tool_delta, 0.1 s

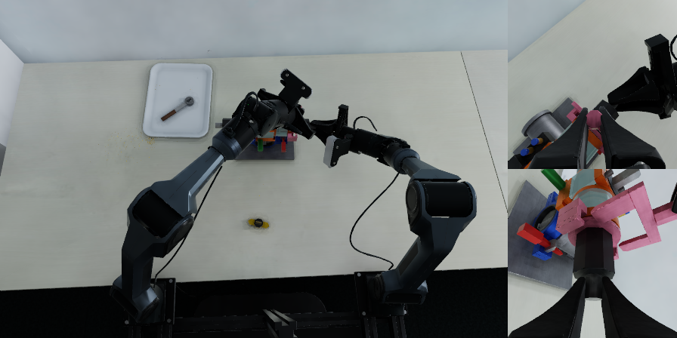R 174 855 430, -79 34 52, 1 -83 56, 14. L 118 769 431, 51 70 50, 71 -1 -70, 14. Camera 993, 1 94 34, 100 -1 0

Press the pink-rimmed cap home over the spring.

R527496509501510498486 L497499503499500501486
